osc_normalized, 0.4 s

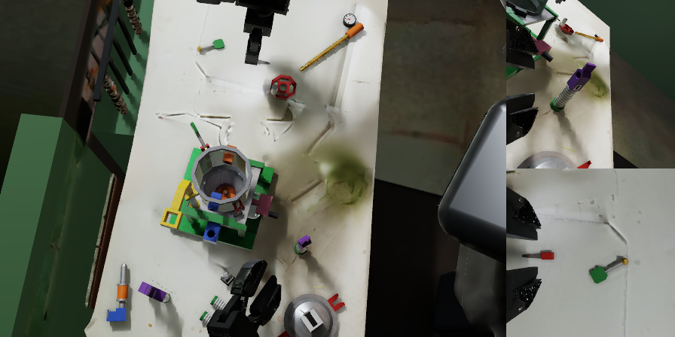R 457 -379 66, 11 2 -99, 11 -99 -1, 33. L 305 87 80, -23 -88 -42, -60 47 -65, 30. Camera 304 198 1105, 8 -29 -96, -97 -26 0

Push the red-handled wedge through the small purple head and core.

[0.022, -0.024, -0.017, 0.000, 0.023, -0.009, 0.17, 0.000, 0.000, 0.000, 0.000, 0.000, 0.000, 0.25]
